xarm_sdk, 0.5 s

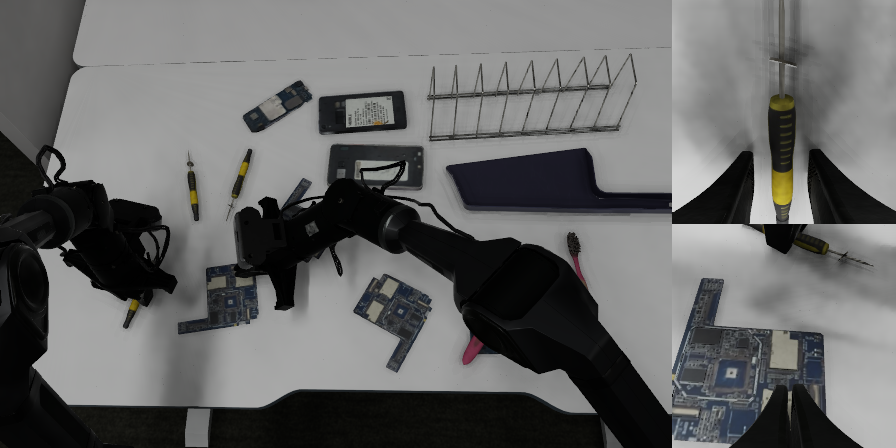R 303 217 29, -14 75 -64, 98 22 4, 3. L 270 380 14, -16 3 -99, -25 -97 1, 29. Camera -4 4 858, 41 9 -91, 4 -100 -8
right.set_servo_cartesian([302.6, 217.1, 29.2, 176.8, -50.1, 104.9])
right.set_gripper_position(24)
left.set_servo_cartesian([269.7, 380.0, 14.4, 179.6, 9.4, -14.6])
left.set_gripper_position(243)

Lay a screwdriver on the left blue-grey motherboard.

right.set_gripper_position(18)
left.set_servo_cartesian([269.7, 380.0, 14.4, 179.6, 9.4, -14.4])
left.set_gripper_position(29)
